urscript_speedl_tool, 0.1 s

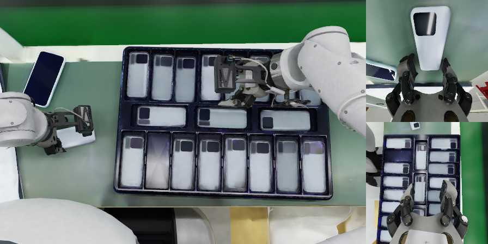R 70 731 222, -71 70 0, 0 0 100, 67. L -362 889 133, 0 100 1, 20 1 -98, 63. Camera 900, -3 98 19, 100 3 0

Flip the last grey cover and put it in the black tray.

speedl(in_tool([0.006, 0.004, 0.000, -0.01, 0.02, 0.00]), a=5) # right
rq_move(112) # right
speedl(in_tool([0.004, 0.006, -0.004, 0.04, 0.02, -0.01]), a=5) # left
rq_move(165) # left
